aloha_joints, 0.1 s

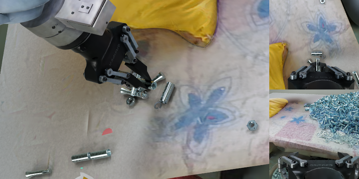R joints -112 77 72 135 20 -33 -39, 297 -330 111, 78 23 -58, 26 -96 -3, 103. L joints 128 69 -59 -80 -43 5 46, 530 197 37, 0 0 -100, -90 44 0, 12. Camera 109 -233 710, 46 49 -74, 4 -84 -54
[2.226, 1.199, -1.032, -1.391, -0.746, 0.084, 0.811, 0.12, -1.957, 1.337, 1.264, 2.359, 0.350, -0.580, -0.682, 1.00]

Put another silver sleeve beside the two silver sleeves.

[2.223, 1.195, -1.034, -1.392, -0.751, 0.083, 0.815, 0.08, -1.957, 1.337, 1.264, 2.359, 0.350, -0.580, -0.682, 1.00]
